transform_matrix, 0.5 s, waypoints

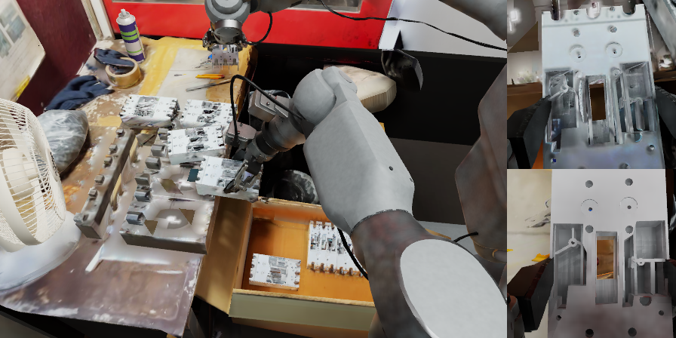R 655 -419 353, 15 -56 -82, -98 -19 -5, 74. L 566 15 351, 53 -1 -85, -2 -100 0, 74. Camera 457 451 990, 8 -58 -81, -99 -13 0
right matrix: 0.133 -0.980 0.148 0.655 -0.808 -0.194 -0.556 -0.419 0.574 -0.046 -0.818 0.353; gripper: 0.074
left matrix: 0.847 -0.019 0.531 0.566 -0.018 -1.000 -0.009 0.015 0.531 -0.002 -0.847 0.351; gripper: 0.074

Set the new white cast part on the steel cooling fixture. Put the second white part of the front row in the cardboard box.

right matrix: 0.403 -0.864 0.303 0.643 -0.726 -0.503 -0.468 -0.290 0.557 -0.031 -0.830 0.390; gripper: 0.033
left matrix: 0.848 -0.008 0.531 0.474 -0.008 -1.000 -0.003 0.009 0.531 -0.002 -0.848 0.321; gripper: 0.034
